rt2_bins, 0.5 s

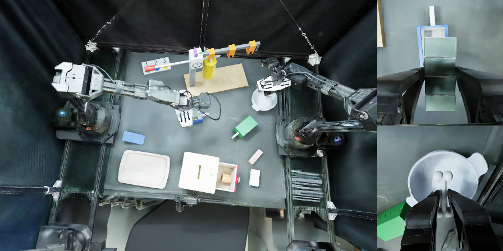R 177 -314 91, 3 2 -100, 27 -96 -1, 11. L 38 44 114, 7 -23 -97, -97 -26 0, 35. Camera -275 21 1054, 27 2 -96, 7 -100 0

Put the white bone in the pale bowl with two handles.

0 129 128 115 128 128 128 255 133 125 120 126 129 135 255
